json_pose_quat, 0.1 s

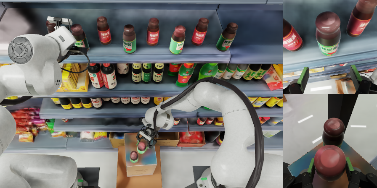R 267 -5 -298, -60 45 -66, 58 82 3, 58. L 481 293 406, 70 -9 -71, -12 -99 0, 80. Camera -119 24 1025, 52 -2 -85, -1 -100 2
{"right": {"position": [0.267, -0.005, -0.298], "rotation": [0.391, -0.270, -0.869, -0.140], "gripper": 0.058}, "left": {"position": [0.481, 0.293, 0.406], "rotation": [0.025, 0.923, -0.054, 0.381], "gripper": 0.080}}

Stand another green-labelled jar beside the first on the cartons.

{"right": {"position": [0.254, -0.009, -0.303], "rotation": [0.410, -0.262, -0.864, -0.129], "gripper": 0.040}, "left": {"position": [0.480, 0.294, 0.406], "rotation": [0.024, 0.922, -0.056, 0.382], "gripper": 0.081}}
